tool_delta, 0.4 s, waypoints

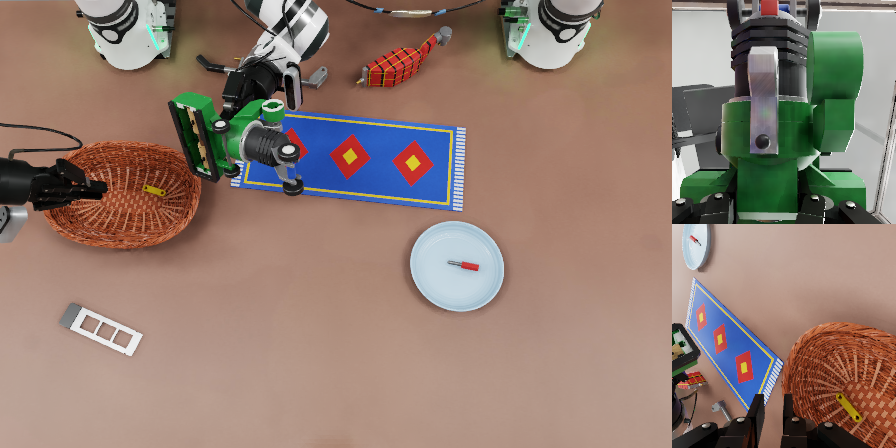R -450 803 353, 63 75 21, -69 67 -29, 19. L -209 757 447, -23 -36 -90, -3 -93 37, 41. Camera 1039, -2 94 33, 100 2 0

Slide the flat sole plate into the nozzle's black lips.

R524577479493509475499 L500500500500500500460
